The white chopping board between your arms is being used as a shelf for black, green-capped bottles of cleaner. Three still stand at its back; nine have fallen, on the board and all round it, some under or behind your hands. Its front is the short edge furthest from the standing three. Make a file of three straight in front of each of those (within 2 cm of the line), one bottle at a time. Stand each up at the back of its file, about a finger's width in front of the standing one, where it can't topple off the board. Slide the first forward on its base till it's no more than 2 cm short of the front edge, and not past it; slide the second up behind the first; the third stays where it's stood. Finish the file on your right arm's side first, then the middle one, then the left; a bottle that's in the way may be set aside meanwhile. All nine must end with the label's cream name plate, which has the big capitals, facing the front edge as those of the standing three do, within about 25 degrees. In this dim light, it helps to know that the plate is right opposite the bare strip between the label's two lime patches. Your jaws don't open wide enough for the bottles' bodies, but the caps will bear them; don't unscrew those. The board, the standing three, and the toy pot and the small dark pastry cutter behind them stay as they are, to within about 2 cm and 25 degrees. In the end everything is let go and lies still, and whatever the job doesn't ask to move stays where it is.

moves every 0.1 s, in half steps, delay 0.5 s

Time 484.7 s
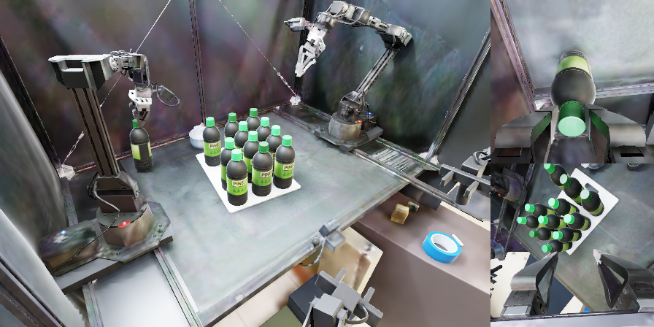C536 R541565471448582475529544585056 L403603452484598487447502585029

L592482471509412492490
L592488471506412495490
L593492469505412496490
L594498471503414500490
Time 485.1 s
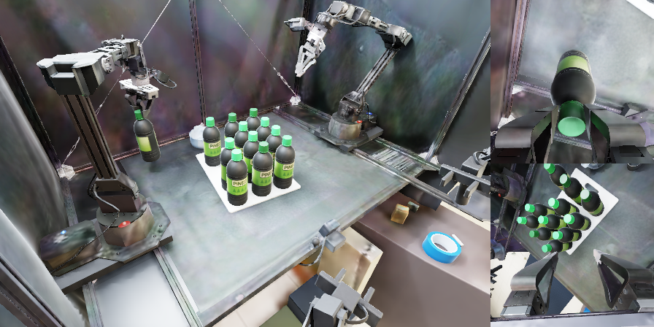C536 R541565471448582475529544585056 L412593449495600496411498545029

L593500472500414500490
L595504473499416502490
L595504473498414503490
L594508478498416503490
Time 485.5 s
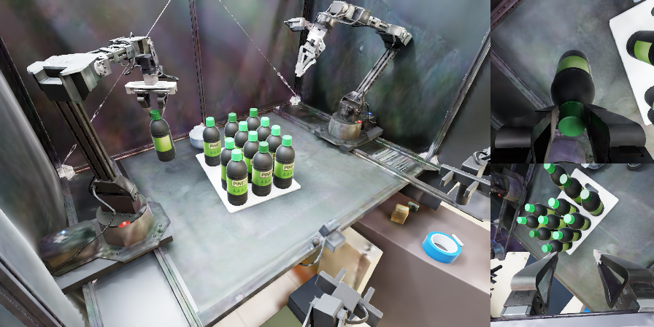C536 R541565471448582475529544585056 L425592444500600497400500492029

L592512481496418505490
L573508489498438506490
L556502495502456504490
L533494502503478502490
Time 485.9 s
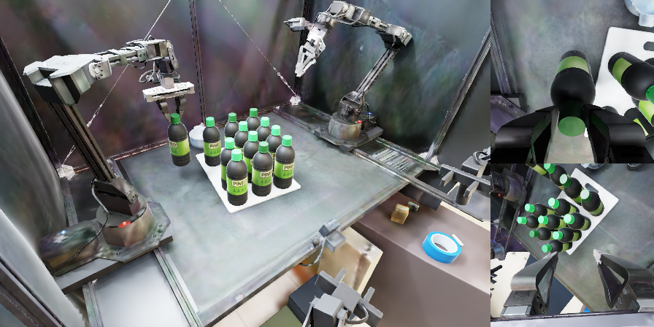C536 R541565471448582475529544585056 L441593439501600496422498437029

L516492505503494500490
L508490506
L508488506
L508488506
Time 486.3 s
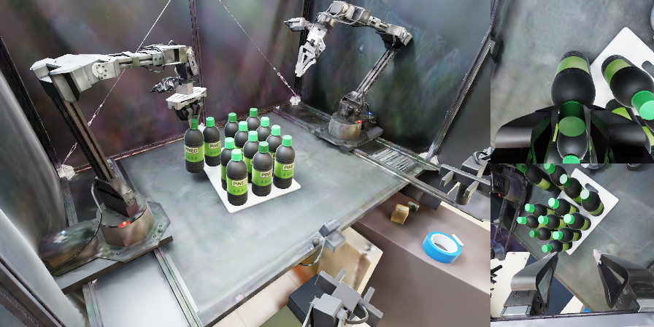C536 R541565471448582475529544585056 L455596435499600493464493407029

L508488506
L506494502
L504496501
hold
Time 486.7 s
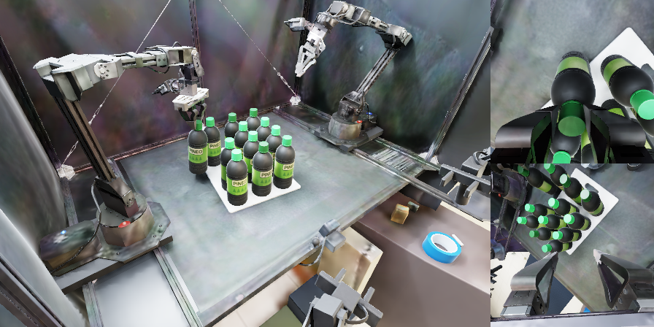C536 R541565471448582475529544585056 L456597435499600493467493406029

hold
hold
hold
hold
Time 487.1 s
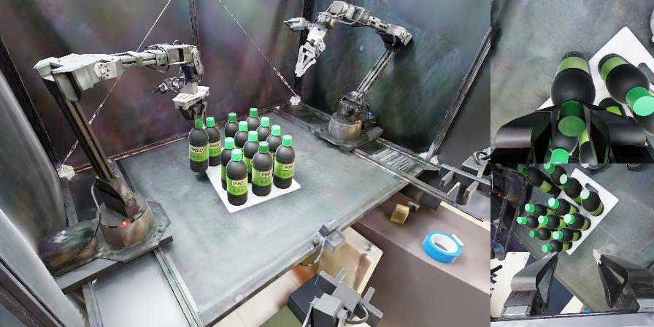C536 R541565471448582475529544585056 L457595436500600494467494406029

L510502500502484497490
L523504500503470492490
L538510499504456491490
L546514495503448490490
L549522494502446491490
L549528494499444494490
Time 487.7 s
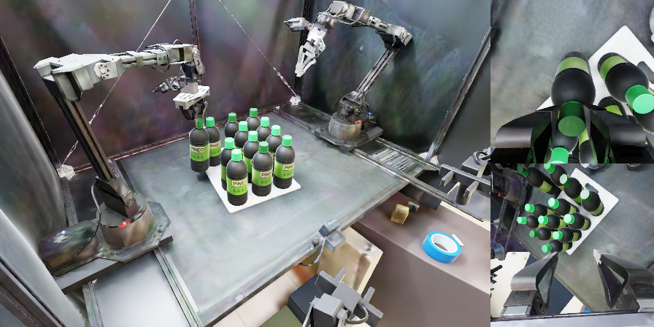C536 R541565471448582475529544585056 L458595436500600494468494405029

L547538497500452497490
L545548496498458499490
L528546496498476499490
L509540494497490500490
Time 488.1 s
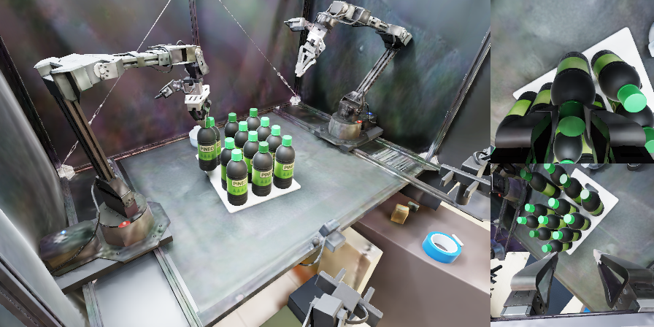C536 R541565471448582475529544585056 L464596437506600498497499400029

L498528496
L496518495
L495512494
L495510494
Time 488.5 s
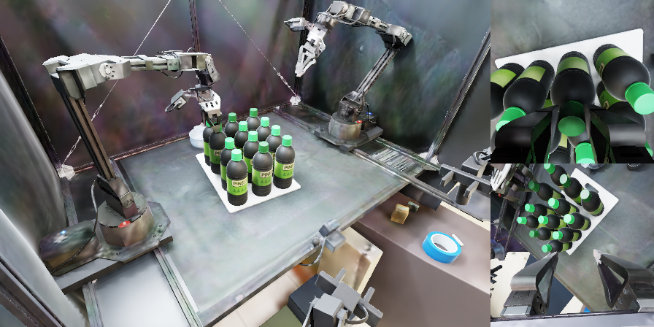C536 R541565471448582475529544585056 L474602437509600502528499404029

L495508494
L495506496
L495504496
L497506498
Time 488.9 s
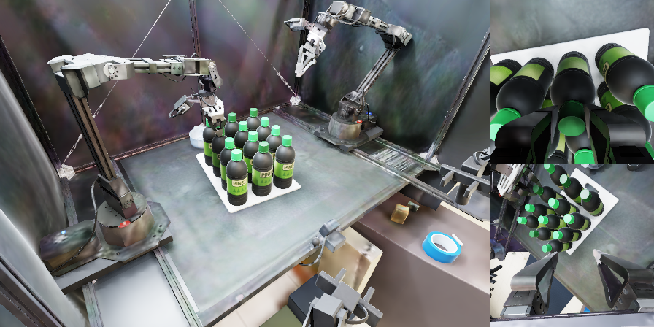C536 R541565471448582475529544585056 L474604437509600501529499404029

L498504499
L498506499
L498504499
hold
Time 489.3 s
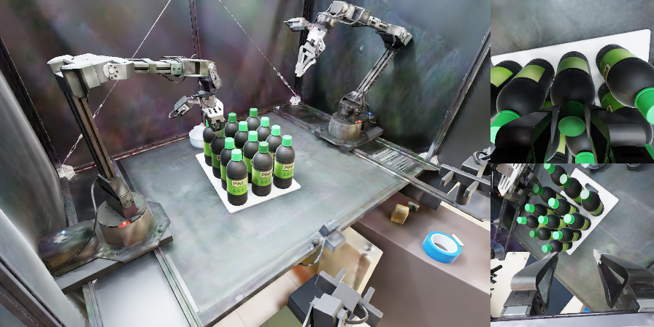C536 R541565471448582475529544585056 L474604437509600501529498404029

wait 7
L500500500500500500518
L498502499500500500518
L500498500502500501515
L502494501
L503494502
L502494501
L500496503
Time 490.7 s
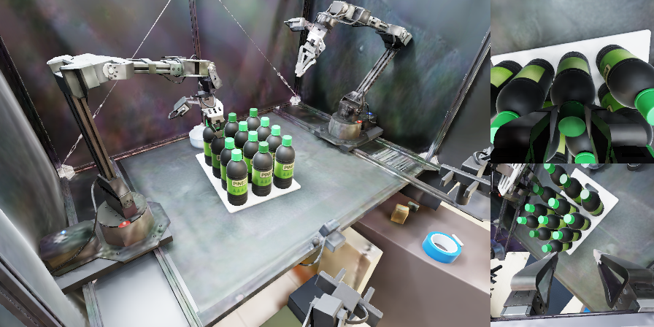C536 R541565471448582475529544585056 L473606436508600500529498404043

L500478500
L500460500
L490436490
L481420478500502503500
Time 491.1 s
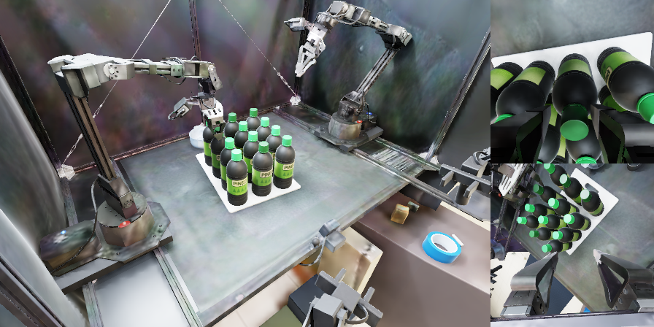C536 R541565471448582475529544585056 L473606436508600500530498405045

L462422454500500507507
L449430435499500512507
L454448438498500509509
L462470447498502509506
L478490469498502506500
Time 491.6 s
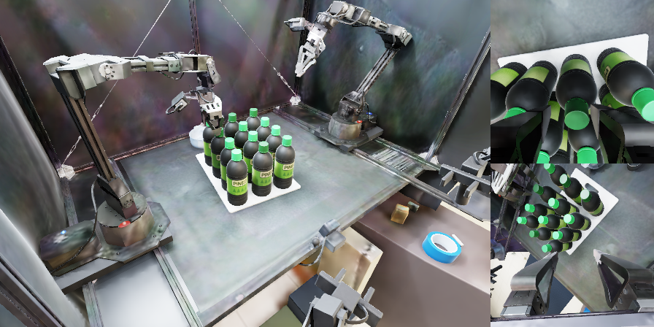C536 R541565471448582475529544585056 L472599435507600500529498404045

L492500484
L496506495
L497508498
L498506496
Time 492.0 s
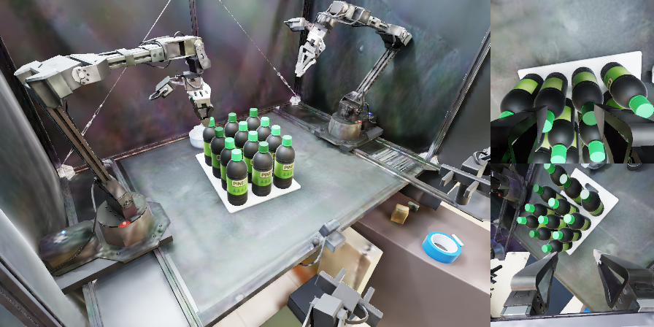C536 R541565471448582475529544585056 L464587426503600500530499405055

L500504497
hold
hold
hold
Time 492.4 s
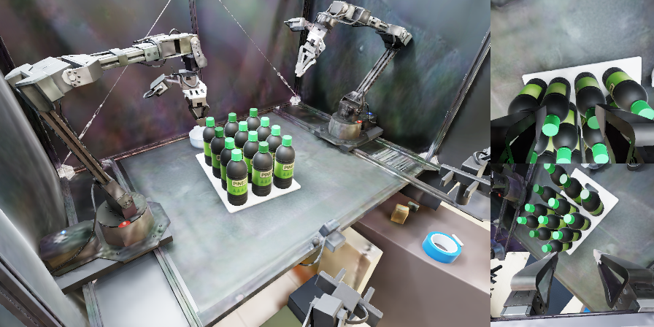C536 R541565471448582475529544585056 L462586423501600500530499404056

hold
hold
hold
hold
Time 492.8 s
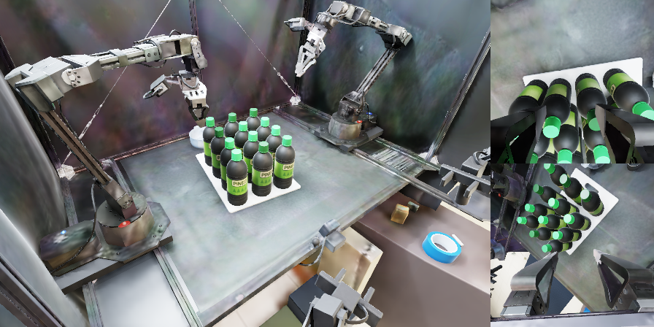C536 R541565471448582475529544585056 L462586423501600500529499404056

hold
hold
hold
hold
